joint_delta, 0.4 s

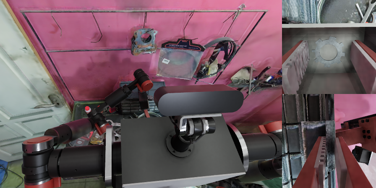R joints 91 -101 -149 -67 -120 51 25, 372 9 191, 95 25 17, -17 -3 99, 8. L joints -125 -112 147 -80 -24 107 21, 428 10 182, 0 -17 -99, -100 0 0, 40. Torso joints 649. Base. Camera -68 134 1045, 55 -11 -83, -9 -99 6

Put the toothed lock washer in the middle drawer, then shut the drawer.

R500500500500500500500492 L498498499498501507499497 B500500500
